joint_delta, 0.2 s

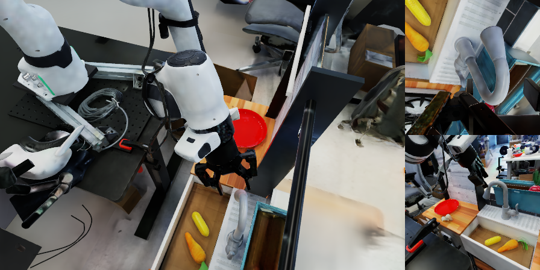R joints 7 37 -17 -128 7 192 54, 621 -151 333, 43 -23 -87, 84 46 30, 64. Camera 625 -376 914, -20 50 -84, 93 37 0

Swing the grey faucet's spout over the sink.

R489551509566501487507499
